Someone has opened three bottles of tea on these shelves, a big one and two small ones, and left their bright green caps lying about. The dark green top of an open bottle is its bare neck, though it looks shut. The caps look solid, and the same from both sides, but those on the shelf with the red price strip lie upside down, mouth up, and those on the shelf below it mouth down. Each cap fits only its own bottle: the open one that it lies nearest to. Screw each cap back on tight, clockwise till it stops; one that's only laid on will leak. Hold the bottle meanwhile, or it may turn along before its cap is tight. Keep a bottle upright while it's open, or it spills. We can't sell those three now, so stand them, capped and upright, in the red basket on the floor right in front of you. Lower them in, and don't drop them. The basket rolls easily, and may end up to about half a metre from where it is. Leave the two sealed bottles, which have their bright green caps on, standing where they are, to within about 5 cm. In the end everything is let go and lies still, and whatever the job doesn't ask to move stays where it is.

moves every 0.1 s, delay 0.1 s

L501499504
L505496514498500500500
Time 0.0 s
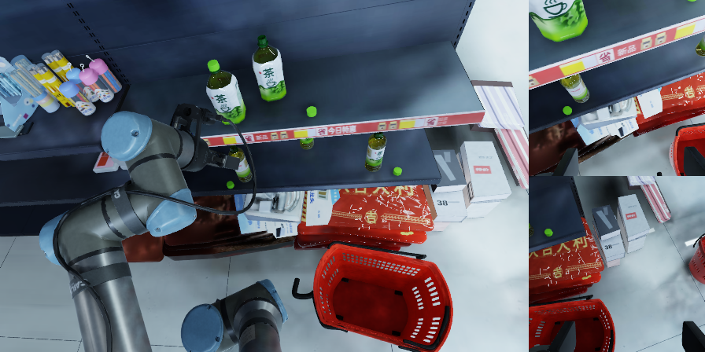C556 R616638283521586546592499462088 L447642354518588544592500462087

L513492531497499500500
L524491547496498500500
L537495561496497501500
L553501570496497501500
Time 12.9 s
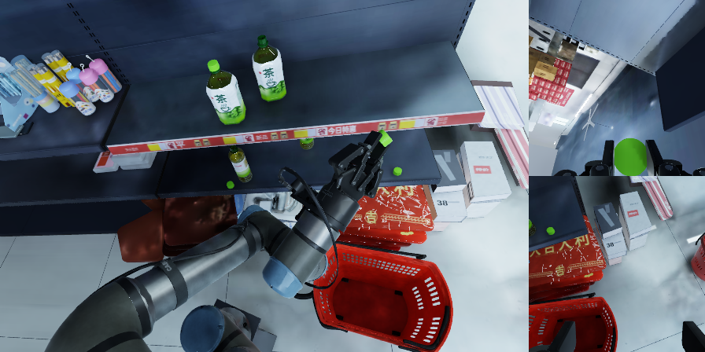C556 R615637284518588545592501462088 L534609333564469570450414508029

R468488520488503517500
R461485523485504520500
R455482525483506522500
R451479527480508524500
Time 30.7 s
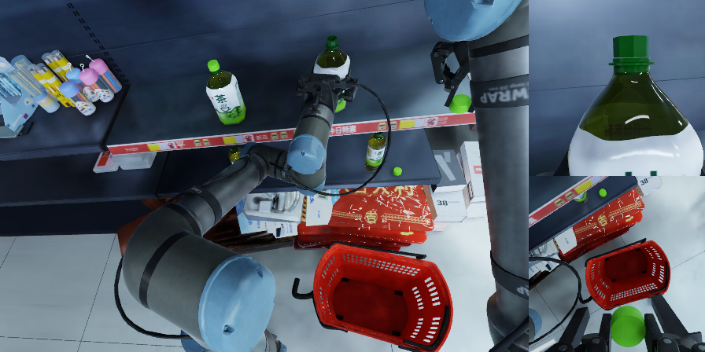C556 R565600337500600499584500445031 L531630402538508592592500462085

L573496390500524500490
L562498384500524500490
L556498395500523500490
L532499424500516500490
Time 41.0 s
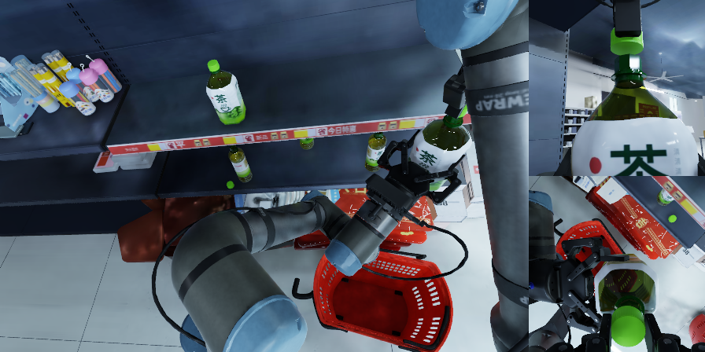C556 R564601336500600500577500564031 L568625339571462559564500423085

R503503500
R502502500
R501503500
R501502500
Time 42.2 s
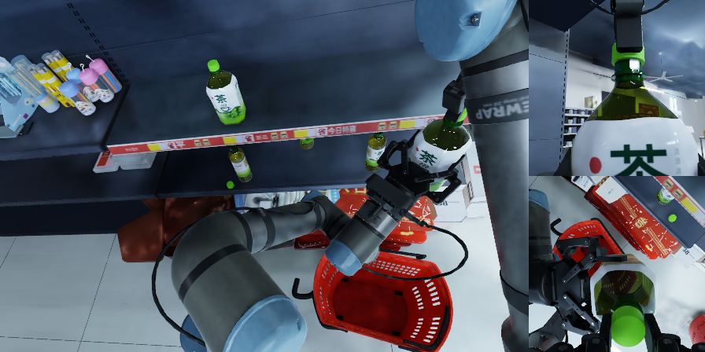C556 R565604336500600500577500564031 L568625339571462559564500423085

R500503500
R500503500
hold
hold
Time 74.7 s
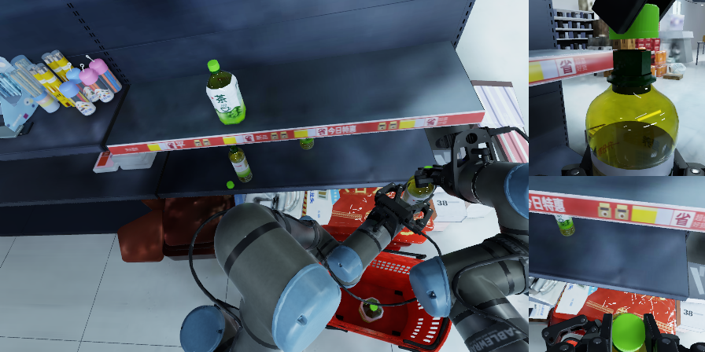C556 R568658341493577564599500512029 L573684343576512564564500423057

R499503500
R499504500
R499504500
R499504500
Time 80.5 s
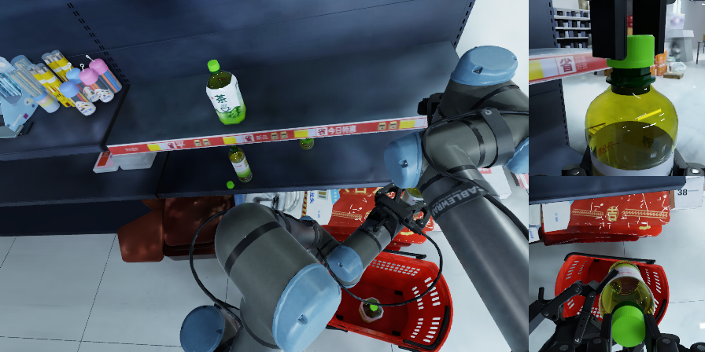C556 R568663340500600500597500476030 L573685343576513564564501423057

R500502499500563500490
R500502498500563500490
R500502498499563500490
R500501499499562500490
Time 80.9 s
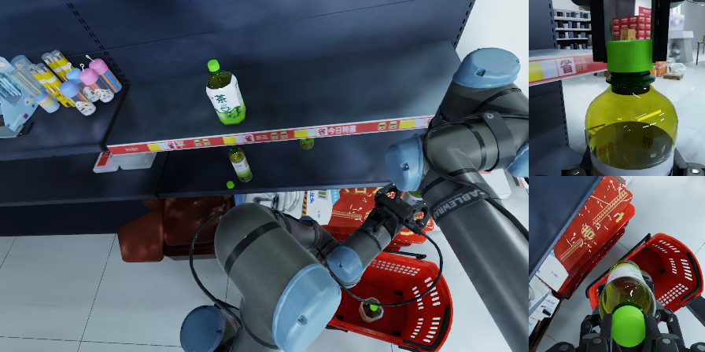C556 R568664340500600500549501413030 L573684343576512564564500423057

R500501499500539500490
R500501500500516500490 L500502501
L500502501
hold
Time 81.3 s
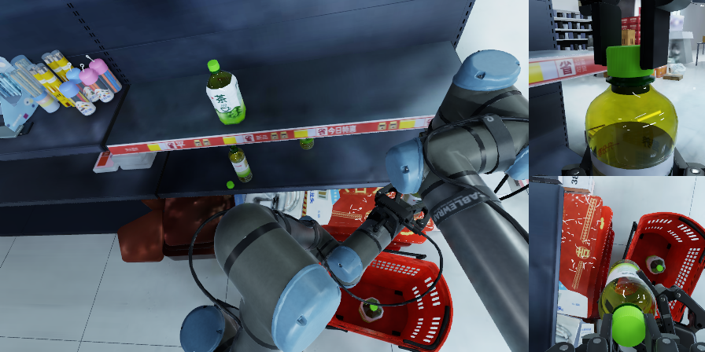C556 R568664340500600500507500400030 L573684343576512564564500423057

hold
hold
R500500499500519500490
R500500499500537500490
R500500500500551500490
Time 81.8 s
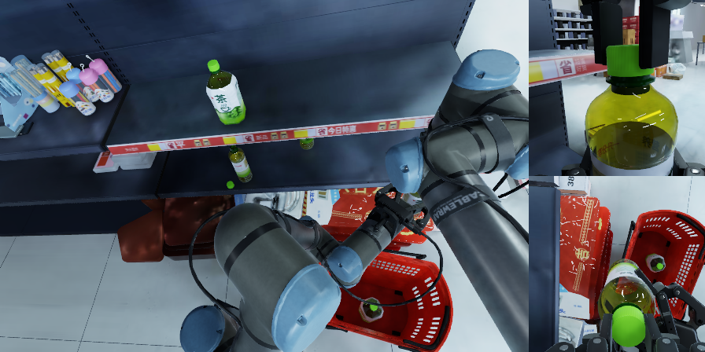C556 R568664340500600500494500400030 L573684343576512564564500423057

R500499500500550500490
R500499500500551500490
R500499500500551500490
R500499500500551500490
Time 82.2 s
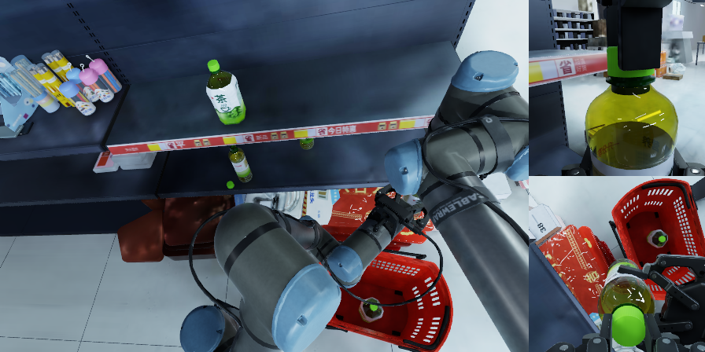C556 R568664340500600500434500425030 L573684343576512564564500423057

R500499499500550500490
R500499499500531499490
R500499499500513499490
hold
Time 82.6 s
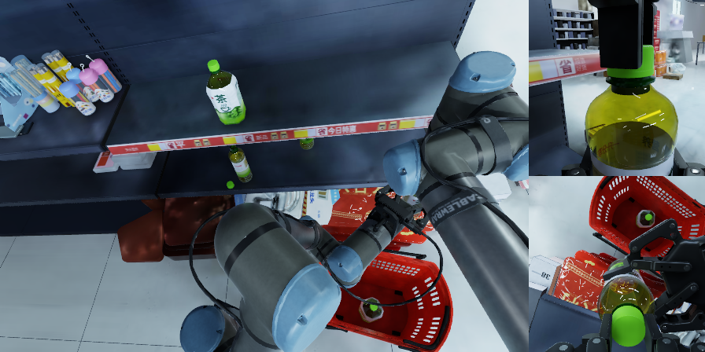C556 R569664340500600500405500468030 L573684343576513564564500423057

hold
hold
L499500500500500500530
L499500500500500500530
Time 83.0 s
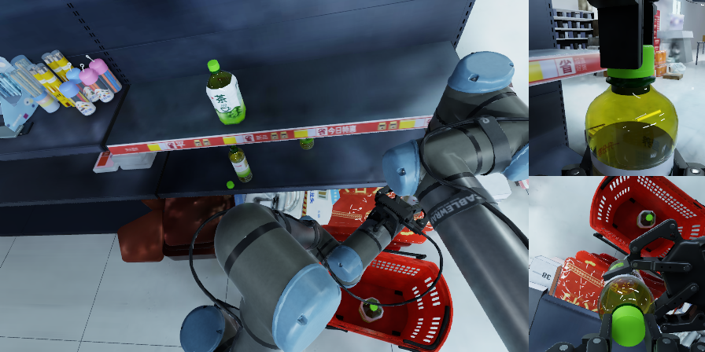C556 R569664340500600500405500468030 L573684343576513564564500423057

L500500500500500500530
L501499499500500500522
L501499499500500500509
hold
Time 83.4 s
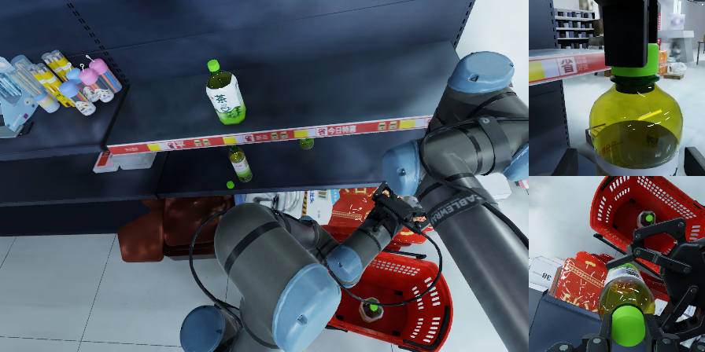C556 R569664340501600500405500468030 L573684343576513564564501424087

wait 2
L491500492
L472500476
L454501461
L457500464
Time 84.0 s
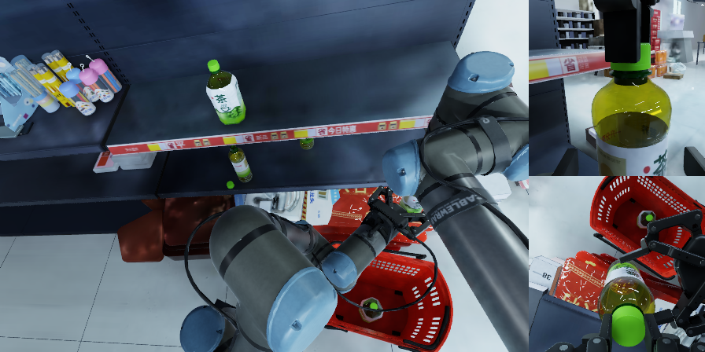C556 R569664340500600500405500468030 L569684340576513564564501423087

L476500480
L493500495
hold
hold
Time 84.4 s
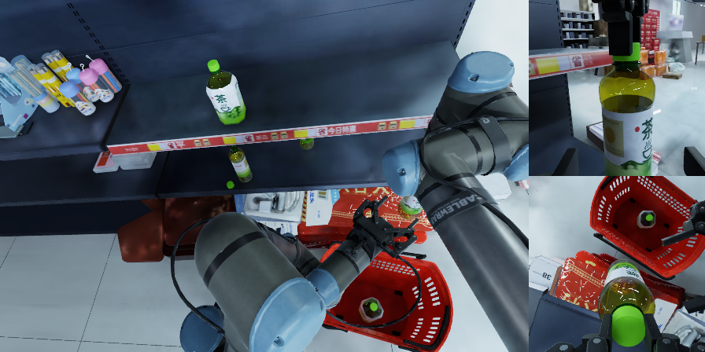C556 R569664340500600500405500468030 L559684331576512564564501423087

hold
L488503509500497500500
L457510530499490500500
L417517553499480501500
L387520561498473502500
L377518552498471502500
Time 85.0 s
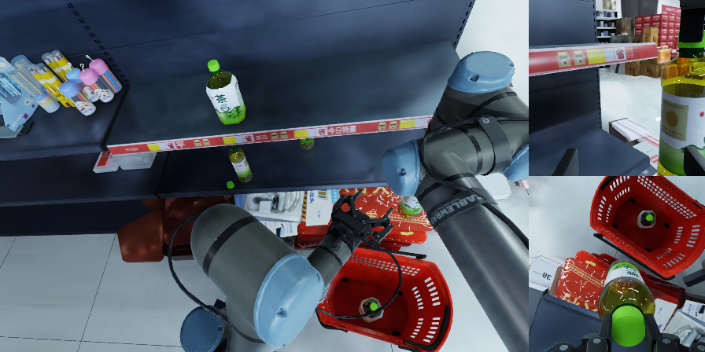C556 R569664340500600500405500468030 L539688343565513575576500435087

L390513535498474501500
L425507519499482501500
L466503507500492501500
L492501502
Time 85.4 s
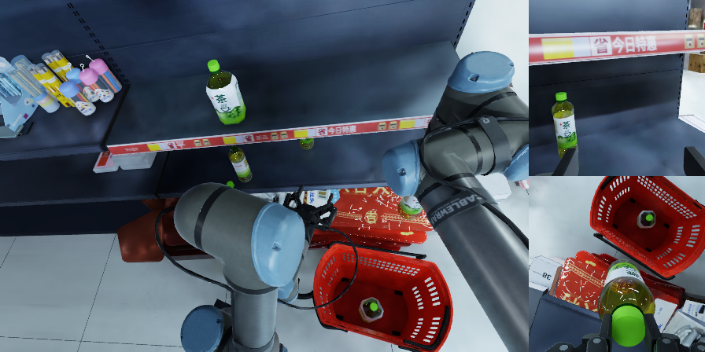C556 R569664340500600500405500468030 L504692355540516590591501459087

hold
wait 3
R498504501
R493516504500497500490
R485534507500495500490
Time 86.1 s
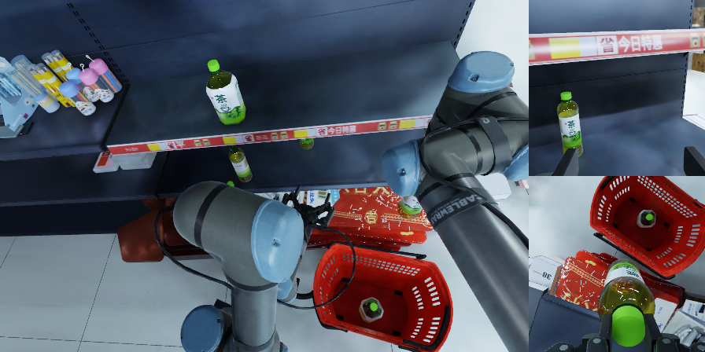C556 R568664340500600500405500467030 L503692356540515590591501459087

R476553509499491500490
R470567507499490500490
R465579503499488500490
R463587496500487500490
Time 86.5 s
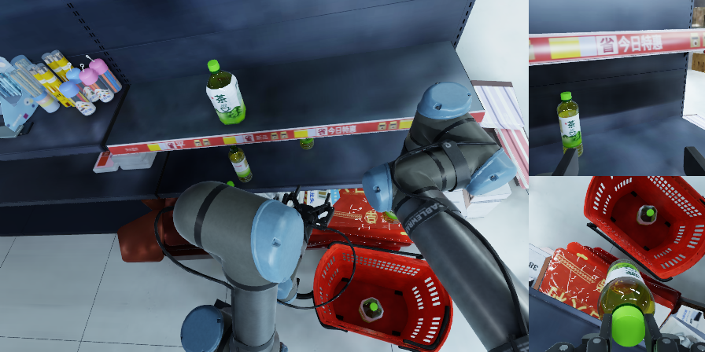C556 R560683343500600500409500458030 L503692356540516590591501459087

R462592489500485500490
R464594480499484500490
R468593471499484500490
R472589463499484500490
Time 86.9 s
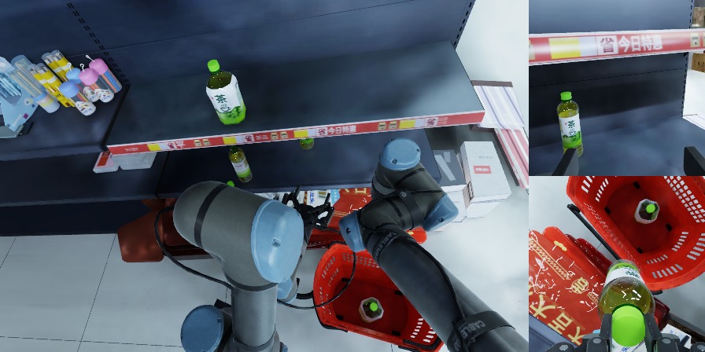C556 R546716339500600501419500442030 L503692356540516590591501459087

R478581457499484500490
R483571454499485500490
R489561454499487500490
R493550457500489500490
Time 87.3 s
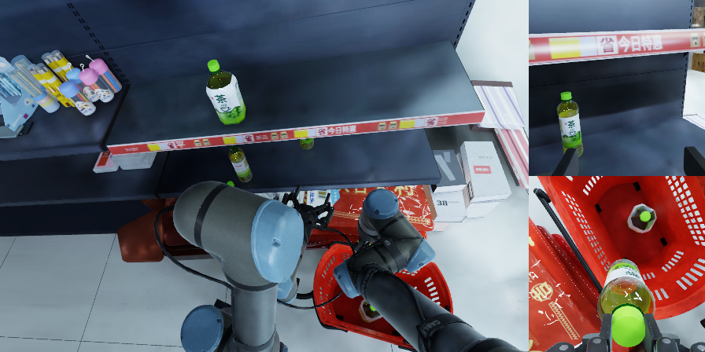C556 R538745324500600500432500427030 L503692356540516590591501459087

R497539462500490499490
R499528470500492499490
R501517481499495499490
R501508491
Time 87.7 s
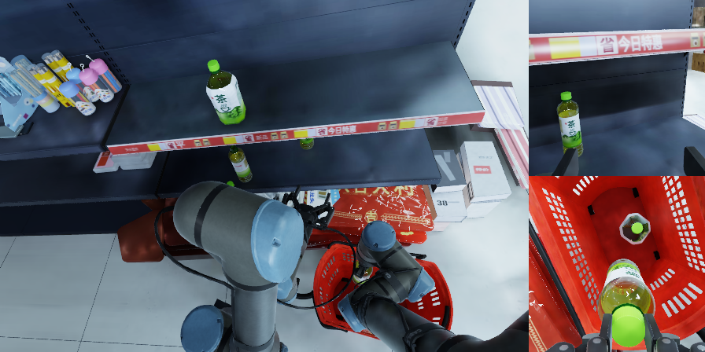C556 R537758312500600501441501420030 L503692356540516590591501459087

R501503496
R500502498
R501502498
R500501499
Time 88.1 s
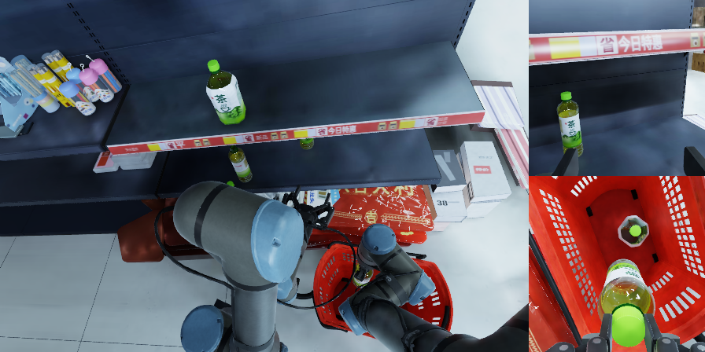C556 R537759311500600500441500419030 L503692356540516590591501459087

R500501499
hold
R499504501
R495512506
R489526511500498500490
R484541516500497501490
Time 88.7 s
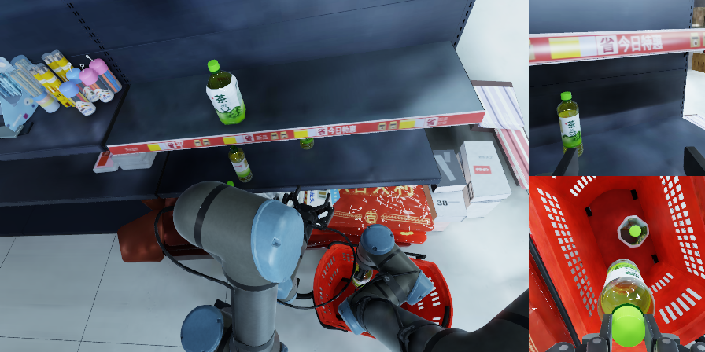C556 R536762311501600500442500419030 L503692356540516590591501459087

R482556517500495500490
R482568517500495500490
R482578513500494500490
R485585508500494500490
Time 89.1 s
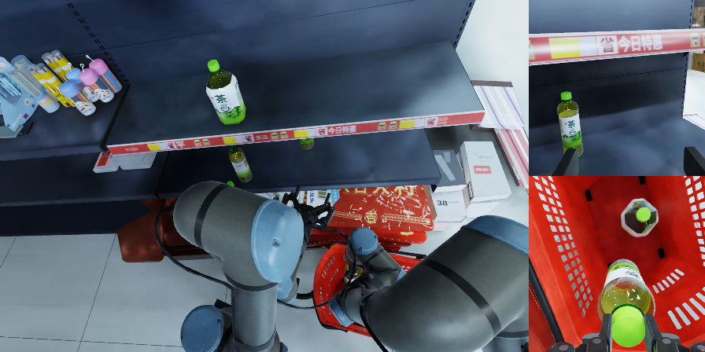C556 R529783317500600500446500416030 L503692356540516590591501459087

R489589500500494500490
R495589494500495500490
R500585488500495500490
R502577485500495500490
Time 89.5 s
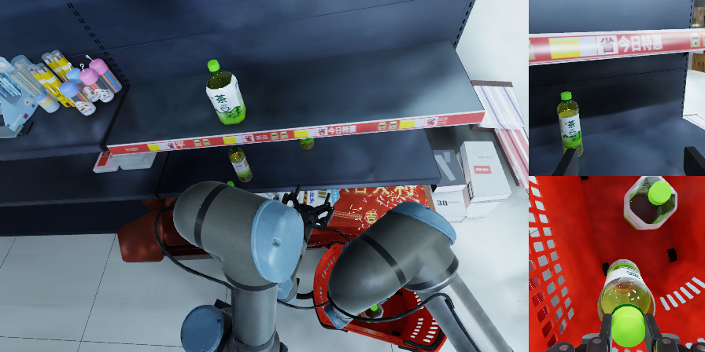C556 R526815317500600500453500412030 L503692356540516590591501459087

R504565483500496500490
R505549485500497500490
R504530490
R502513496
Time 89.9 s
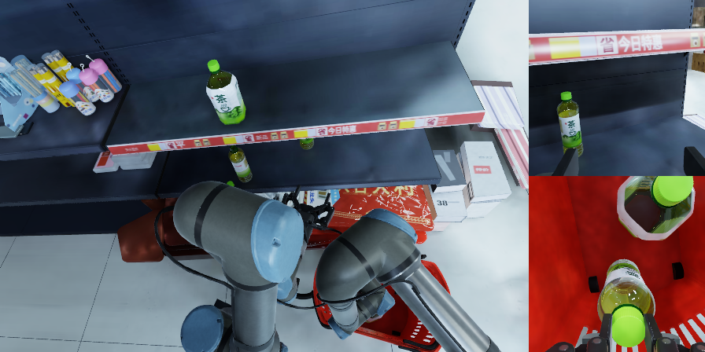C556 R527838311500600500457500410030 L503692356540516590591501459087

R500503500
hold
hold
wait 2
R500500500500500500528
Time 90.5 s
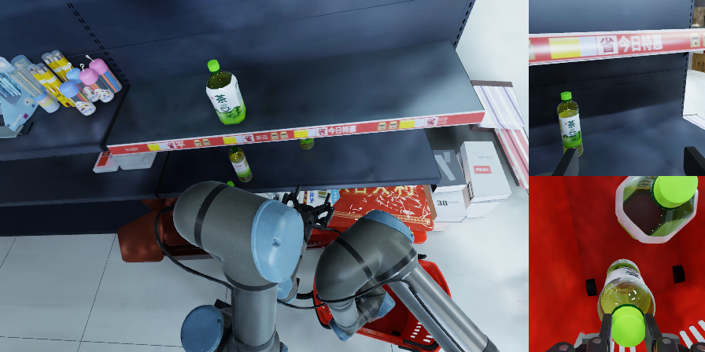C556 R528840311500600500457500410030 L503692356540516590591501459087

R500500500500500500528
R500500500500500500528
R500500500500500500520
R500500500500500500508
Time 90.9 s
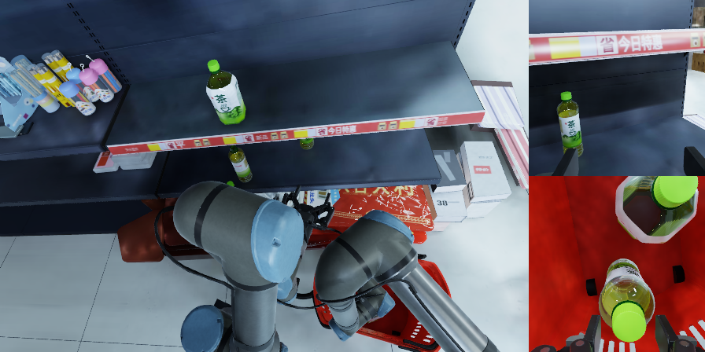C556 R528840311500600500457500410053 L503692356540516590591501459087

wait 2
R500497501500499500500
R498488504500496500500
R497475508500491500500
R496460513500487500500
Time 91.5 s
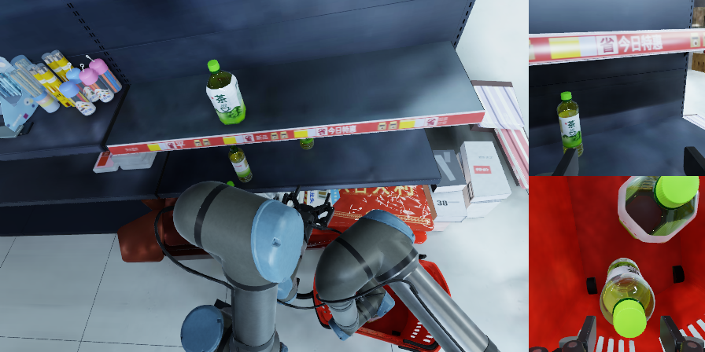C556 R527837312500600500460500408057 L503692356540516590591501459087

R496449515500483500500
R497440515500480500500
R499433512500477500500
R502427510500476500500
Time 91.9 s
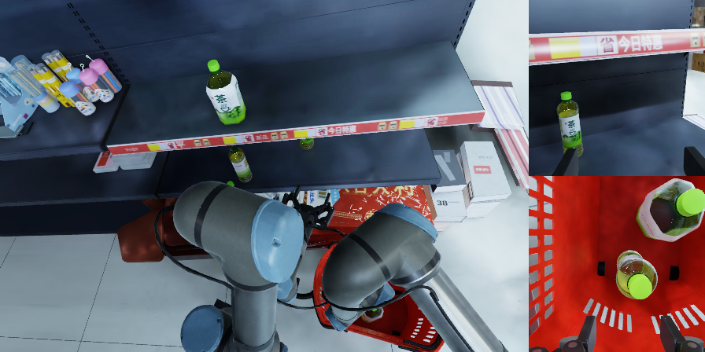C556 R526819317500600500482500402057 L503692356540516590591501459087

R505424506500475500500
R508424501500474500500
R511427496500474500500
R513431492500475501500
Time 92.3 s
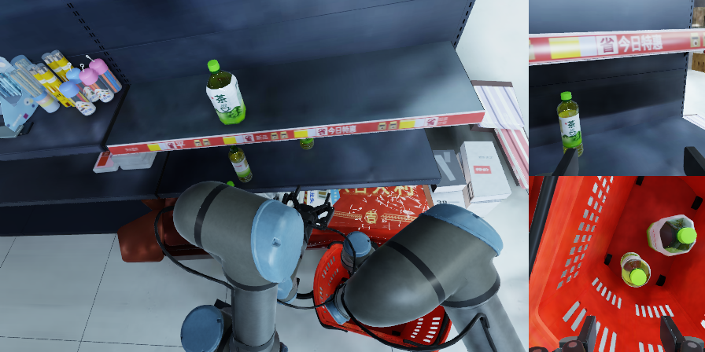C556 R528791318501600499515499401057 L503692356540516590591501459087

R515437489500476501500
R516443487500478501500
R515452486501481500500
R514462486501484500500
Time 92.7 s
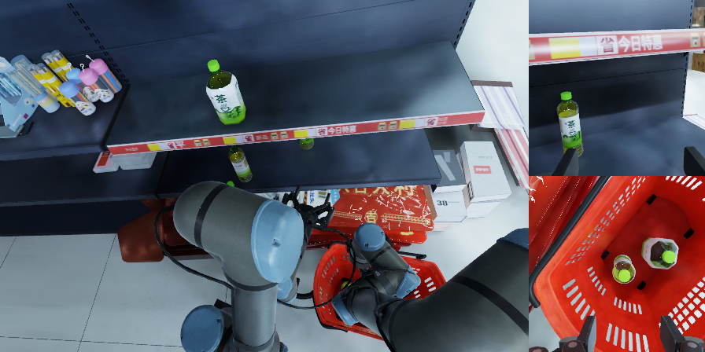C556 R533769314500600500543500410057 L503692356540516590591501459087

R511473489500488500500
R507483493500493500500
R503492497
R501498498
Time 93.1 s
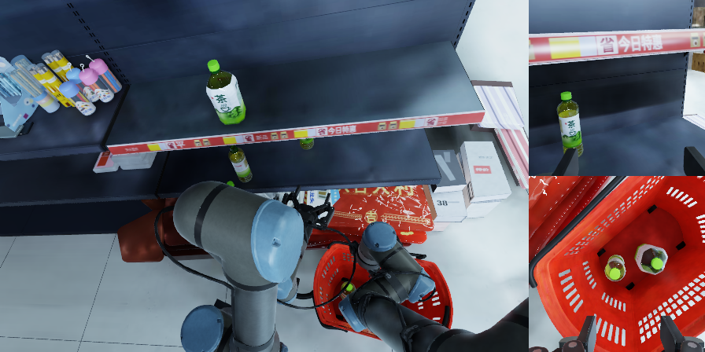C556 R536760310500600500555500417057 L503692356540516590591501459087

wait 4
L501499501
L503495506
L508490512
L512482519500501499500
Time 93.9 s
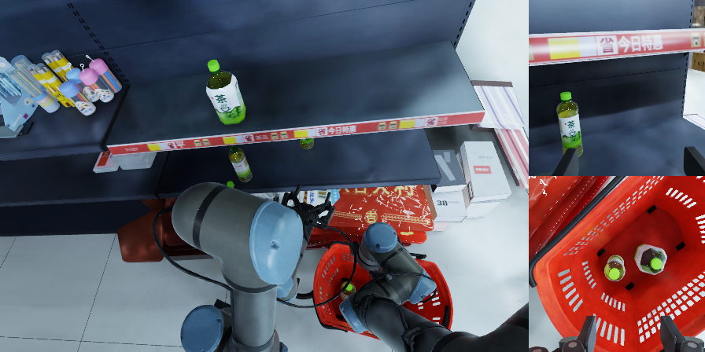C556 R537759310500600500556500417057 L504691357540516590591501459087

L516475523
L518466526501502499500
L520457527
L521448527
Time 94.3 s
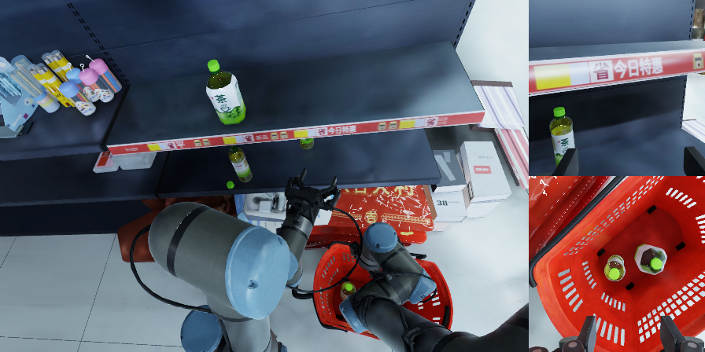C556 R537759310500600500556500417057 L510682366541515590591500458087

L520439525501502499500
L518432520
L515426514501502499500
L512422508501502500500
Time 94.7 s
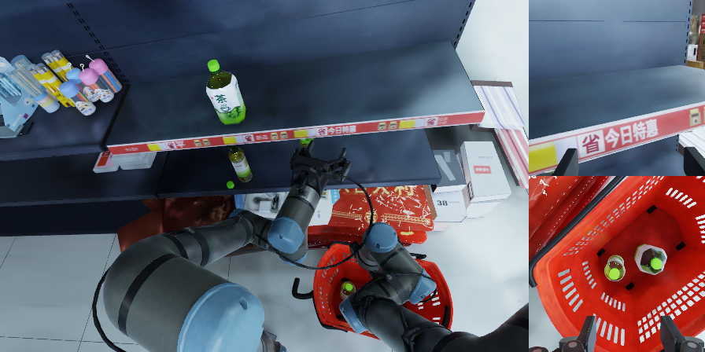C556 R537759310500600500556500417057 L516663374543514589590500456087

L509421501
L506423495501502499500
L502429490
L499437487
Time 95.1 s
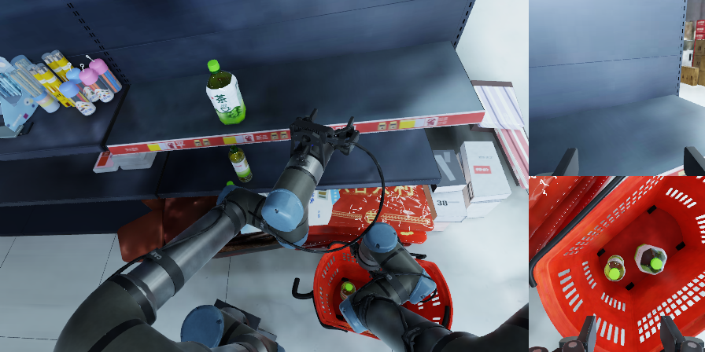C556 R537759310500600500556500417057 L520632375545514588589500454087

L498447486501501500500
L497459488
L498475491
L499489496
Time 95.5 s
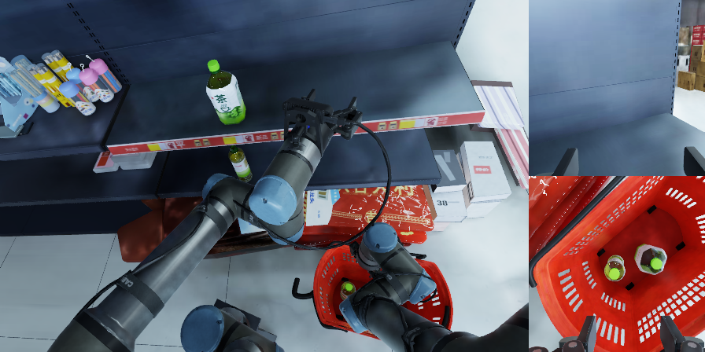C556 R537759310500600500556500417057 L519614370546513588589500453087

L500497498
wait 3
R498500504
R492499513501497500500
R483498527503494499500
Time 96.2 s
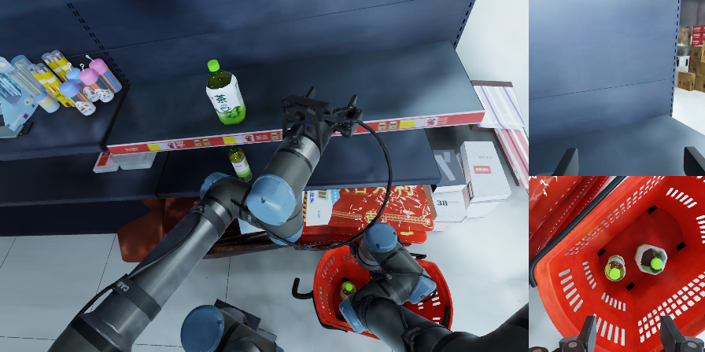C556 R536759311500600501556501417057 L519612370546513588589500453087

R473498540504491498500
R462497551506490497500
R453496561507488497500
R444495568508486496500
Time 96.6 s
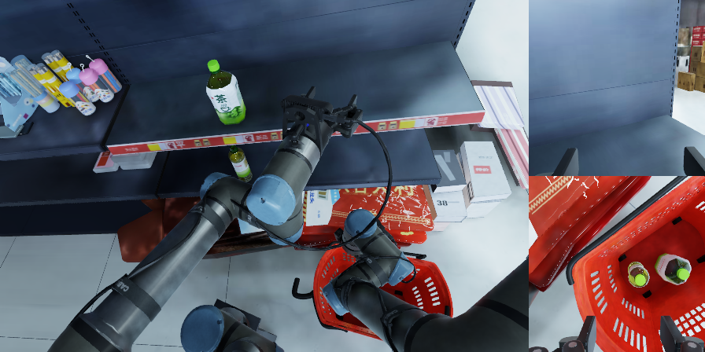C556 R525758326502600507565504424057 L519612370546513588589500453087

R437494573509484496500
R429494574510483495500
R424493573510482495500
R418492571511482494500
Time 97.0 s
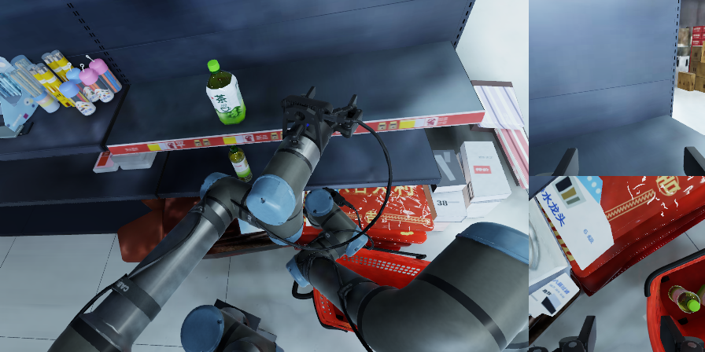C556 R501755353504598520579509439057 L519612370546513588589500453087

R415491567511482494500
R413491561511482494500
R413491555511482494500
R414490548511483494500
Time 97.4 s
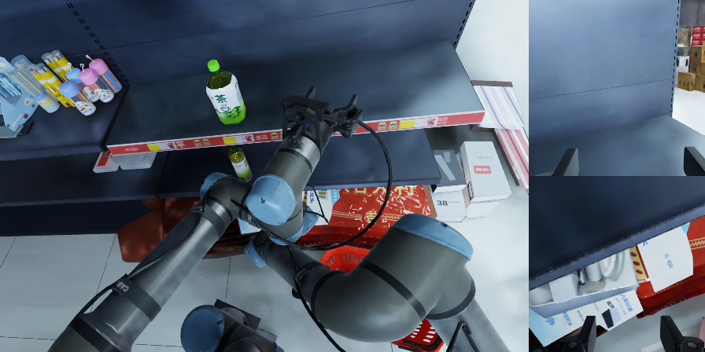C556 R470751378505594535591510460057 L519612370546513588589500453087

R417490540511484494500
R422491532510485494500
R428492525509486494500
R435492519509488494500
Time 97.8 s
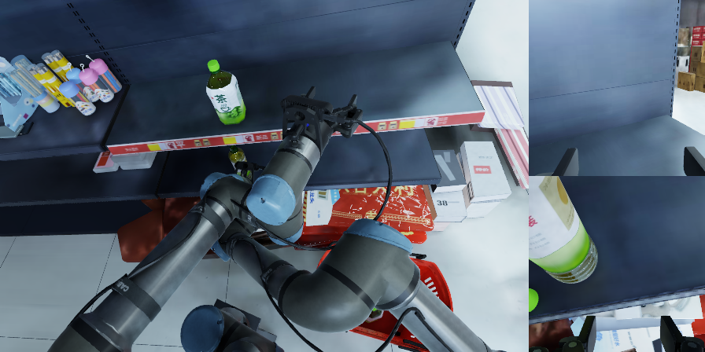C556 R439746392503587549598507481057 L519612370546513588589500453087

R443493513508489495500
R453495508507491495500
R463496506505493496500
R473497503504495497500
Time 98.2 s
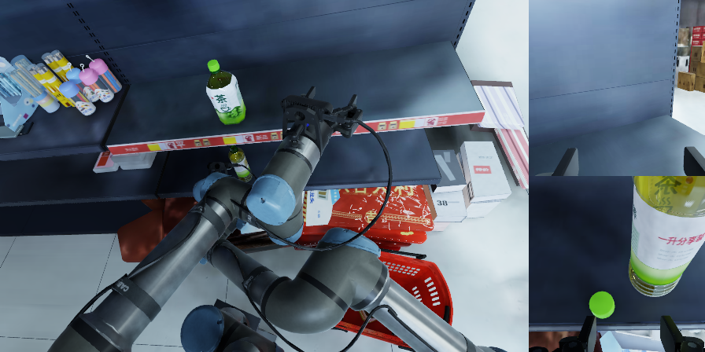C556 R419743397501582557600502495057 L519612370546513588589500453087

R484499502502496498500
R494502500
R499503500
R501503500
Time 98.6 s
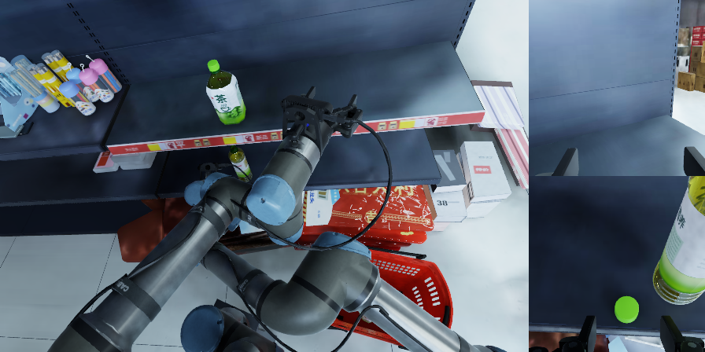C556 R413742398500580560600500499057 L519612370546513588589500453087

R500502500
R500502500
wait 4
R500514509
R500539525
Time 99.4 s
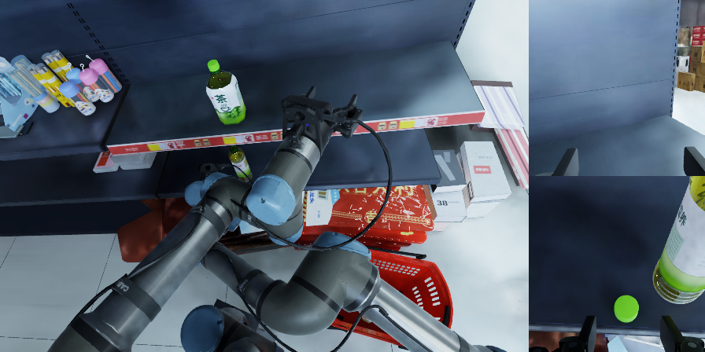C556 R413743398501580560600500499057 L519612370546513588589500453087

R502549530
R504533519
R503510505
hold
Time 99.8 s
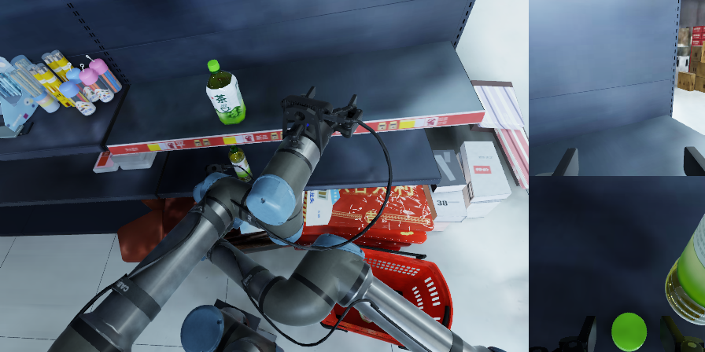C556 R413756406501580560600500499057 L519612370546513588589500453087

R500498501
R500498501
R500498501
hold
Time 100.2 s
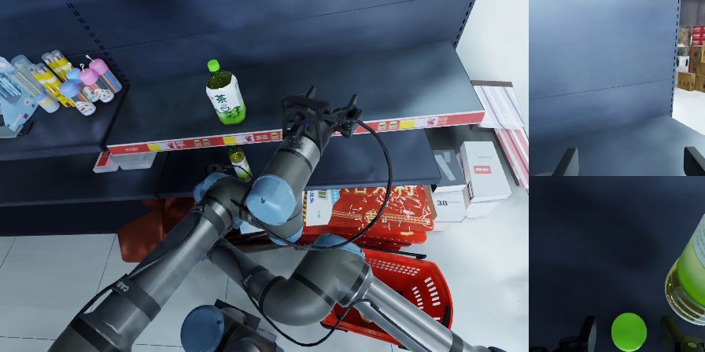C556 R413755406501580560600500499057 L519612370546513588589500453087

hold
R500499500500501500460
R500498501500501500460
R500498501500500500460
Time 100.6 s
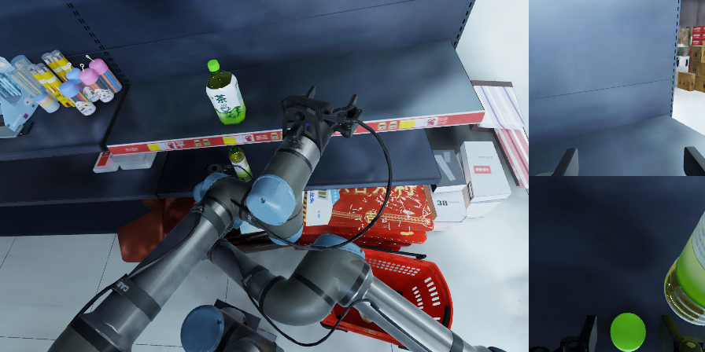C556 R414755406501580560600500499048 L519612370546513588589500453087

R500501500500500500460
R500503499500500500471
R500502499500500500471
R500497499500500500471
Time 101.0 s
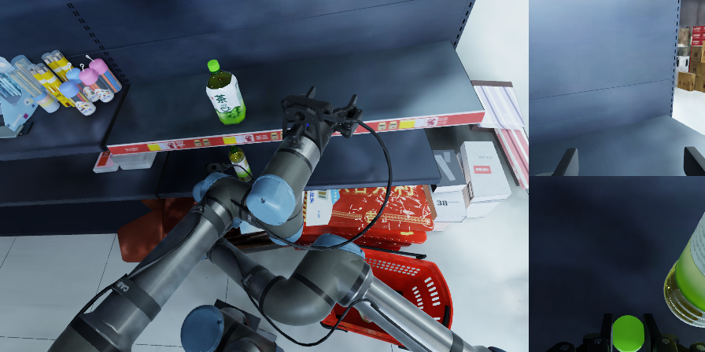C556 R413755406501580560600500498029 L519612370546513588589500453087

R500492499
R500487500
R500485500
R500490500
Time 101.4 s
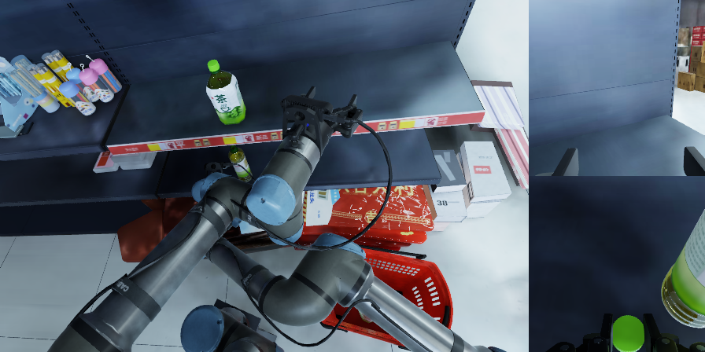C556 R414752406501580560600500498029 L519612370546513588589500453087

R500494500
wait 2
R501499500
R505496498500499499490
R512493496499498498490
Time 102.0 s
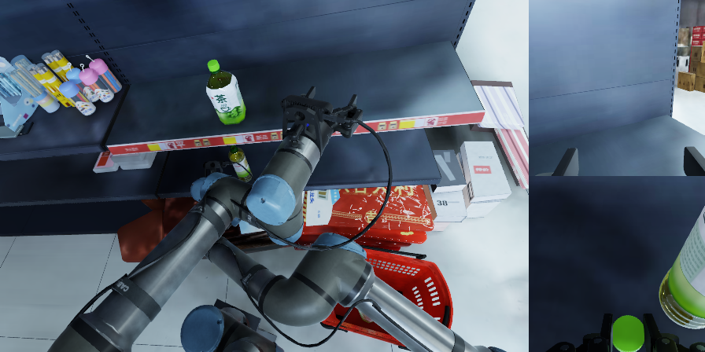C556 R414750406501580560600500498029 L519612370546513588589500453087

R519489493498497497490
R526487491498496497490
R533485487498496496490
R540484483498495495490
